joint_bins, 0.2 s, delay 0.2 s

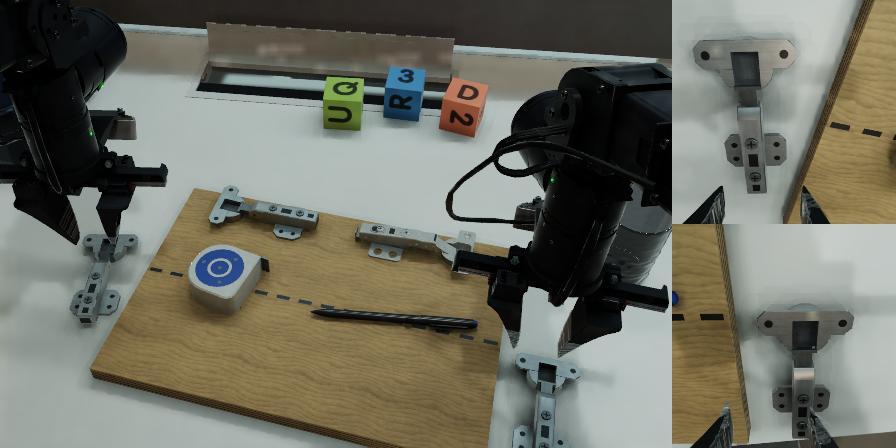R joints 15 114 97 -76 -1 23, 351 -201 79, -10 1 -99, -14 -99 0, 36. L joints -9 126 116 -80 0 -14, 423 239 81, -5 -1 -100, 9 -100 0, 35. Camera -29 -67 613, 68 9 -73, 13 -99 0

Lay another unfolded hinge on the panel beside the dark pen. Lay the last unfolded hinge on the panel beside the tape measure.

127 129 129 127 128 128 105 128 128 128 128 128 128 103
